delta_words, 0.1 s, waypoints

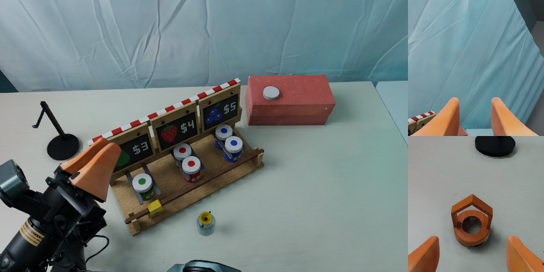R -320 687 261, -42 54 73, 87 0 50, 61. L -143 370 250, 56 -34 76, 61 -46 -65, 29. Camera 746, 0 80 60, 100 0 0

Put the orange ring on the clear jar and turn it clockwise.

R left 2 up 7 away 1 tipaway 2 cw 1 tipleft 1 open 1 L right 0 tipaway 0 open 1
